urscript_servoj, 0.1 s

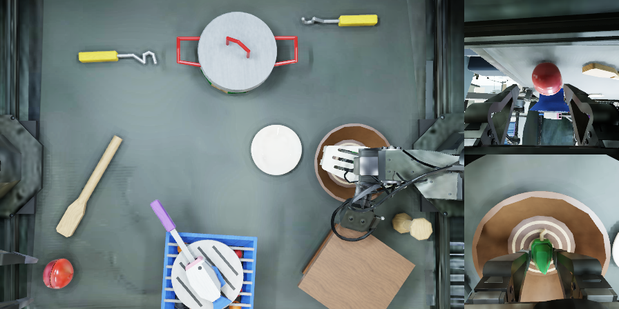R joints -1 -9 53 0 46 -76, 5 -245 22, 0 -2 -100, 25 97 -2, 27. L joints -107 -6 59 56 62 -142, -213 370 58, -10 -75 -66, 99 -10 -3, 63. Camera -2 -3 844, 3 -1 -100, 0 -100 1
servoj([-0.0132, -0.1560, 0.9243, 0.0082, 0.8010, -1.3228]) # right
rq_move(147) # right
servoj([-1.8748, -0.1081, 1.0354, 0.9728, 1.0880, -2.4766]) # left
rq_move(4) # left

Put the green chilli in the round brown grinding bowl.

servoj([-0.0126, -0.1551, 0.9235, 0.0063, 0.7999, -1.3207]) # right
rq_move(255) # right
servoj([-1.8727, -0.0944, 1.0509, 0.9757, 1.0960, -2.4737]) # left
rq_move(0) # left
